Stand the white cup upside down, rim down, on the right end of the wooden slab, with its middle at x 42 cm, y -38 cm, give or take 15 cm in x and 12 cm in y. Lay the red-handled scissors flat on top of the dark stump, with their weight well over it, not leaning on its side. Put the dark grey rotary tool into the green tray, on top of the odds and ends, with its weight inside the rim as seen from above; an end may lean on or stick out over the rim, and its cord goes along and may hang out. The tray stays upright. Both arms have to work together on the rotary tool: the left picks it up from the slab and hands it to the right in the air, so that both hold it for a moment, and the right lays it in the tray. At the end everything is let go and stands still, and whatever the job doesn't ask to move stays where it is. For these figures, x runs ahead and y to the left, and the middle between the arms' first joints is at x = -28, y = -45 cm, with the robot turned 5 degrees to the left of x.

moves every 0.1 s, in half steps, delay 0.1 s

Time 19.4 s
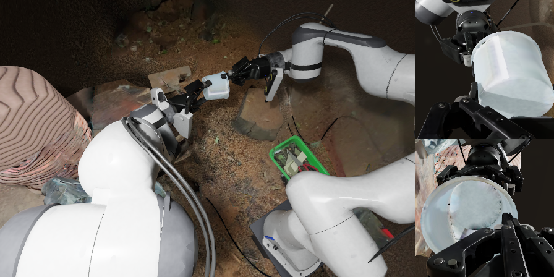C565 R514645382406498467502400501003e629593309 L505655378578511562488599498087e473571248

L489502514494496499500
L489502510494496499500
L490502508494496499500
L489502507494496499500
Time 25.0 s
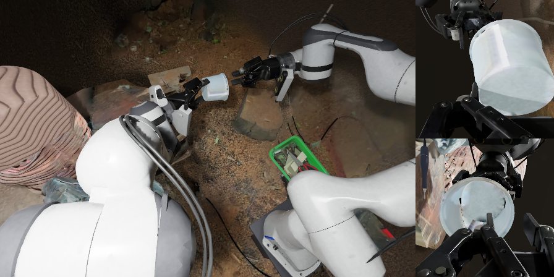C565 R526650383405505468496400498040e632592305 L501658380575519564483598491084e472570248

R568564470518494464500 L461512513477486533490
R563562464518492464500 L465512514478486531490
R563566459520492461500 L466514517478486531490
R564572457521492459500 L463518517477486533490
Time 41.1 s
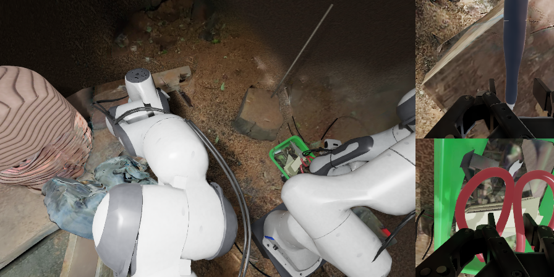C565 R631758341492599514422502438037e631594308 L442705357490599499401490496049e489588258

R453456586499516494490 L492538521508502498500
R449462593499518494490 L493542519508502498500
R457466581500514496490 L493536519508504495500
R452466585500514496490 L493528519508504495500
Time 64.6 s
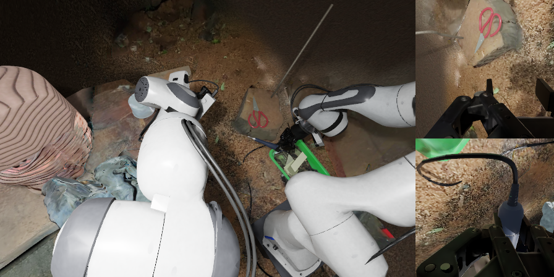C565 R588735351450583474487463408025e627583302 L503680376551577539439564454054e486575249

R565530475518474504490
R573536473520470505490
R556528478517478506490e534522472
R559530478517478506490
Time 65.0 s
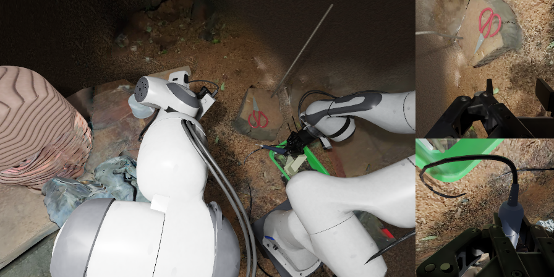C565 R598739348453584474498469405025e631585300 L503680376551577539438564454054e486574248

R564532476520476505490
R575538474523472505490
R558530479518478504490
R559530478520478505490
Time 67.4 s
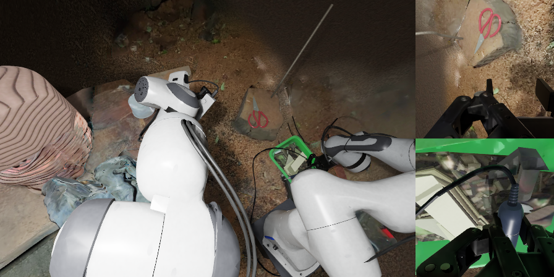C565 R635776336460590483537499407025e649616291 L503680375551577539438564454054e486574248

R499522494
R498522496
R498516496
R496510495
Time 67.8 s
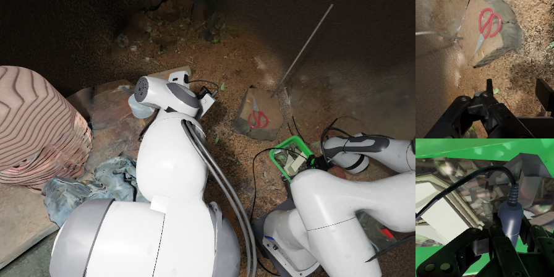C565 R635779336460590483537499407025e649618291 L503680375551577539438564454054e486574248

R497508493
R497506493
R497506493
R497506493
R497506493
R497506493
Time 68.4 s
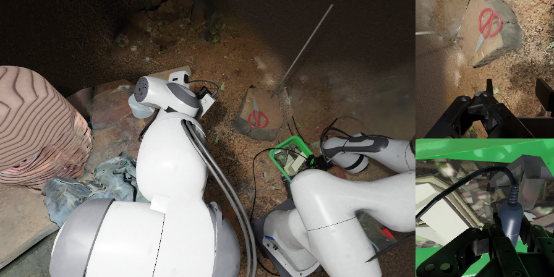C565 R635779336460590483537499407025e649618291 L503680375551577539438564454054e486574248

R497504493
R497504493
R497504493
R497504493
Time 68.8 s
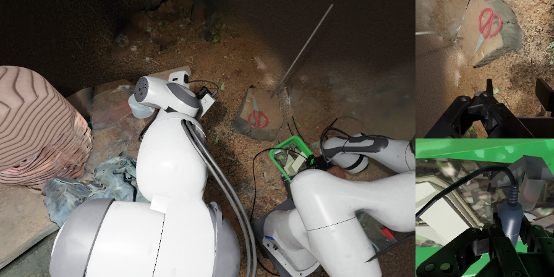C565 R635779336460590484538500408025e649618291 L503680375551577539438564454054e486574248

R497504493
R497504493499500502515
R497504493499500502515
R497504493499500502515
R497500498500500500508
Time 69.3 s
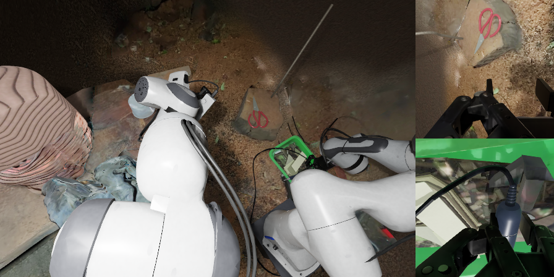C565 R635780334460590483539500408040e649619291 L503680375551577539438564454054e486574248

R497496505
R497492508
R499492509
R497492508
R497492508
R497492508
R497492508
R507472511
R517452515
R529424518
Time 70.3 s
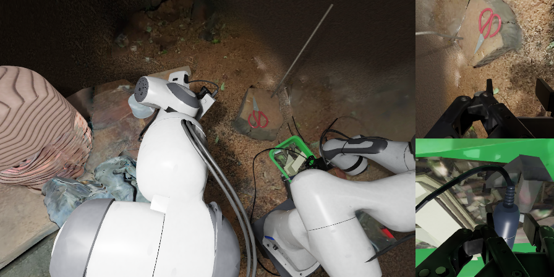C565 R636780335460590484539500408040e649618291 L503680375551577539438564454054e486574248

R538400519
R542378516
R541364509497502505500
R524390499496502507500
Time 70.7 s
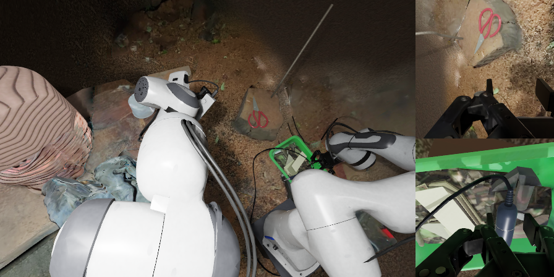C565 R643769340462591485539501408040e648611290 L503680375551577539438564454054e486574248

R506424490496502507500
R491454485496502507500
R482474484496502507500
R481480488497502508500e504490479
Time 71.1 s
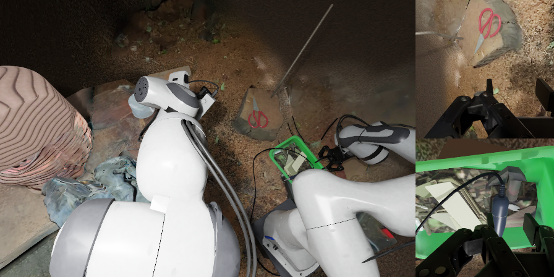C565 R646762340462591484539500408040e647605288 L503680375551577539438564454054e486574248

R487478490497502508500e504492479
R491478492499502506500
R494480491497502505500
R492480490497502505500
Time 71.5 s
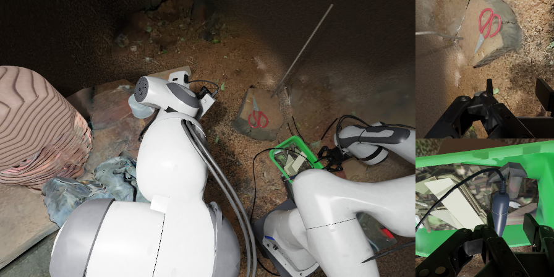C565 R645762340462591484539500408040e647605287 L503680375551577539438564454054e486574248

R491480492497500505500
R491480492497500505500
R493480493497500505500
R494480491497500505500
R494482491497500505500
R494482491497502505500
R494482491497502505500
R494482491
R494482491
R494482491
R495482492
R497486493
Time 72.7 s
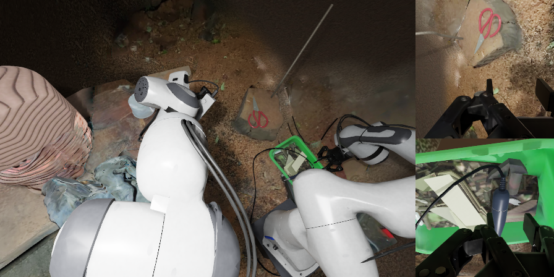C565 R644761339460590484539501408040e648605286 L503680375551577539438564454054e486574248

R498490496
R498492496
R498494499
R499494497
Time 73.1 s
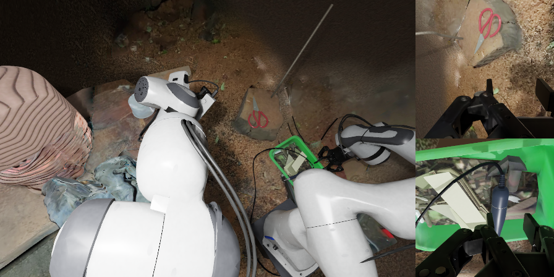C565 R644760339459590484538501408040e648605285 L503680375551577539438564454054e486574248

R501494498
R502496497
R501496498
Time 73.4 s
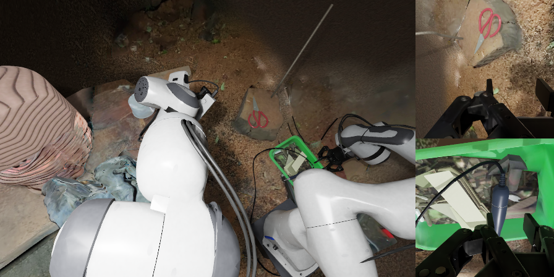C565 R644760339459590484538501408040e648605285 L503680375551577539438564454054e486574248

done
